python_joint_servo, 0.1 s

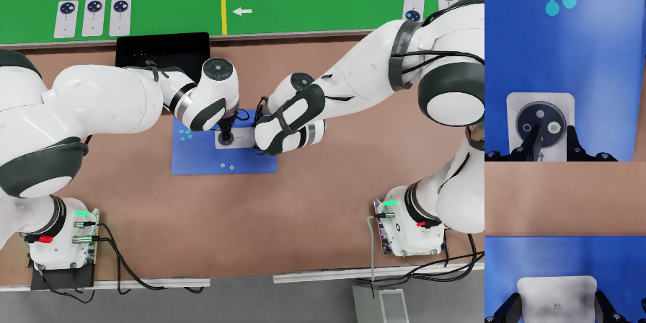R joints 47 25 15 -139 43 180 107, 259 -72 8, 0 28 -96, -100 -1 0, 73. L joints -89 30 26 -122 -23 149 -137, 273 27 31, -1 -1 -100, 100 2 -1, 28. Camera -158 -8 1029, 31 -1 -95, -4 -100 0
right.servo_j([0.825, 0.441, 0.266, -2.434, 0.758, 3.134, 1.870])
right.gripper.move(0.073)
left.servo_j([-1.550, 0.522, 0.446, -2.132, -0.408, 2.597, -2.387])
left.gripper.move(0.028)

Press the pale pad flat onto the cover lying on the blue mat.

right.servo_j([0.826, 0.449, 0.264, -2.431, 0.757, 3.138, 1.870])
right.gripper.move(0.060)
left.servo_j([-1.560, 0.520, 0.455, -2.135, -0.392, 2.585, -2.395])
left.gripper.move(0.027)
